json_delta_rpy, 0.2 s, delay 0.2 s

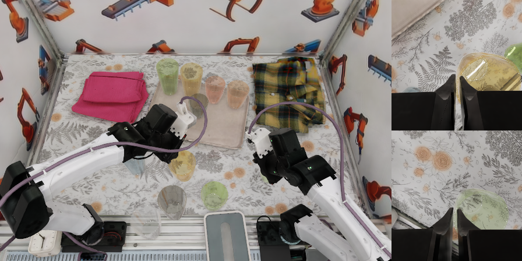R 168 -225 118, 46 28 -84, 61 -79 7, 4. L 216 51 143, 35 -48 -80, -72 -69 10, 5. Camera -166 -4 960, 49 -1 -87, 0 -100 1

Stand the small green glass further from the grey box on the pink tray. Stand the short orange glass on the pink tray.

{"right": {"position": {"x": 25.3, "y": 14.1, "z": -1.0}, "rotation": {"roll": -0.2, "pitch": 0.3, "yaw": -0.2}, "grip": 0.00}, "left": {"position": {"x": 27.9, "y": 5.9, "z": 0.2}, "rotation": {"roll": -0.3, "pitch": 0.1, "yaw": 1.5}, "grip": 0.00}}
